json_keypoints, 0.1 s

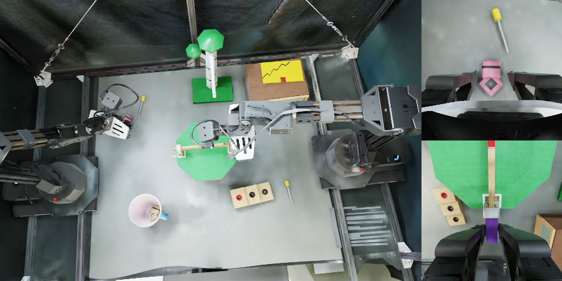R 44 -112 200, -1 -3 -100, 100 -1 0, 15. L 216 280 21, 47 -33 -82, -53 -85 4, 43. Camera -184 -12 1019, 28 -1 -96, -9 -100 -1
{"right": {"points": [44.6, -108.1, 320.4, 26.2, -111.6, 200.6, 61.7, -111.9, 200.4]}, "left": {"points": [159.7, 320.3, 119.3, 199.1, 253.5, 22.4, 232.7, 307.0, 19.8]}}

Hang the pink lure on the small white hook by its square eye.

{"right": {"points": [44.7, -108.0, 320.4, 34.1, -111.7, 200.5, 54.1, -111.8, 200.4]}, "left": {"points": [167.5, 315.0, 117.9, 207.5, 247.1, 21.9, 243.3, 300.5, 20.5]}}
